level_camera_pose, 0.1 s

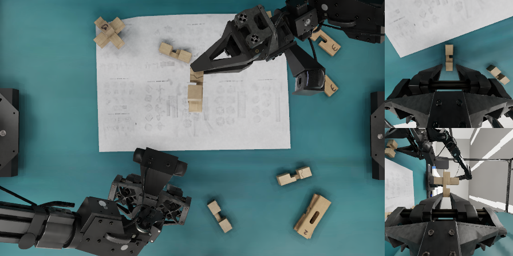R 11 465 100, -87 0 -50, -1 -100 1, 19. L -75 682 -105, 7 97 24, 95 1 -30, 41. Camera 698, 0 100 2, 100 0 0
R503616275413500450499400501019 L481670224507597524595501470041

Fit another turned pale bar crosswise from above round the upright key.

R503616275413500450499400501000 L481670224507597524595501470040
